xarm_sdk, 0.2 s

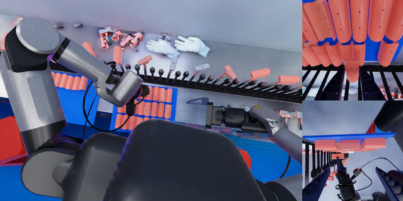R 241 -133 100, -8 91 -41, -100 -9 1, 99. L 306 127 81, 26 -3 -97, -8 100 -6, 30. Camera 122 20 864, 18 4 -98, 23 -97 0
right.set_servo_cartesian([240.9, -132.6, 100.0, 179.2, 65.8, -85.8])
right.set_gripper_position(826)
left.set_servo_cartesian([306.4, 126.8, 81.4, -176.7, 14.6, -174.6])
left.set_gripper_position(251)

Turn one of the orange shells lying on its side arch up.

right.set_servo_cartesian([240.7, -132.5, 100.0, 179.2, 65.7, -85.7])
right.set_gripper_position(828)
left.set_servo_cartesian([299.9, 180.5, 75.6, -180.0, 12.8, -173.4])
left.set_gripper_position(213)
